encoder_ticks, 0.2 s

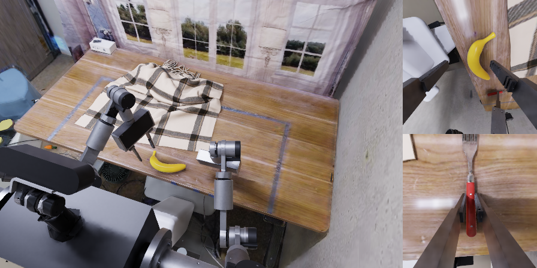R joints 138 -97 -104 -72 -3 102 14, 508 -202 20, 34 -6 -94, -1 -100 7, 14. L joints -127 -127 100 -82 9 124 -98, 434 108 102, -6 -24 -97, 95 -30 2, 71. Camera -95 -313 1067, 57 20 -80, 33 -95 0
3621,940,865,1230,2011,3210,2208,14,601,604,3184,1120,2153,3453,929,71

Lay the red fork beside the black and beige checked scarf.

3615,943,864,1230,2016,3201,2203,0,583,584,3173,1164,2147,3424,874,70
